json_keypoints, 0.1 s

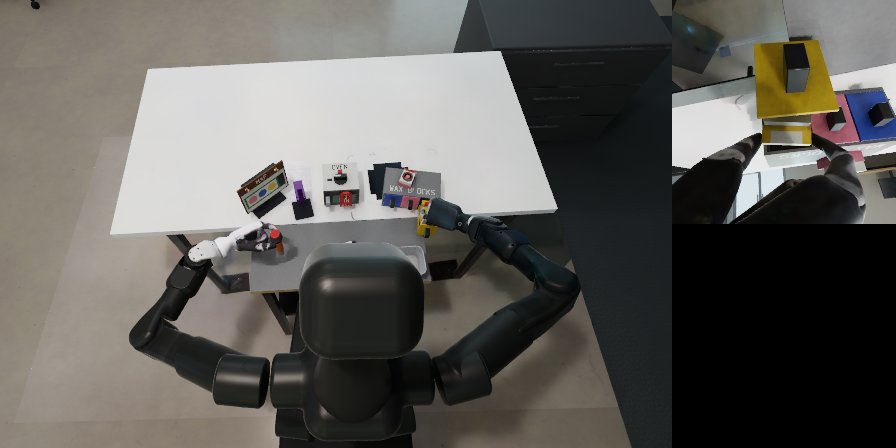R 511 -279 82, 66 -1 -75, 14 98 11, 43, tips 0 88 169, 0 149 180, -12 94 122, -29 102 125, -46 106 121. L 386 191 168, -43 -90 -2, 90 -43 2, 22, tips -2 108 157, -2 156 162, 11 110 106, 31 106 108, 49 108 108. Camera -92 20 1174, 46 0 -89, -2 -100 -1
{"right": {"points": [432.3, -278.7, 172.2, 506.8, -310.5, 78.2, 515.7, -248.4, 85.4], "thumb": [0.5, 88.3, 169.1], "index": [0.0, 148.8, 180.0], "middle": [-12.2, 94.0, 122.2], "ring": [-29.0, 101.9, 125.0], "little": [-45.5, 105.6, 120.7]}, "left": {"points": [437.8, 299.7, 171.2, 405.3, 182.4, 168.8, 367.6, 200.2, 168.2], "thumb": [-2.1, 107.6, 157.0], "index": [-2.5, 155.7, 161.6], "middle": [11.3, 109.8, 106.2], "ring": [30.7, 106.0, 108.0], "little": [49.2, 108.3, 107.8]}}

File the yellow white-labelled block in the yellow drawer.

{"right": {"points": [432.6, -280.2, 167.8, 510.8, -292.4, 77.1, 513.4, -272.7, 78.9], "thumb": [0.5, 88.2, 169.2], "ring": [-29.0, 101.9, 124.9]}, "left": {"points": [438.0, 299.7, 171.5, 395.7, 187.0, 168.9, 377.6, 195.5, 168.6], "thumb": [-2.3, 106.8, 157.2], "index": [-2.4, 155.0, 161.5]}}
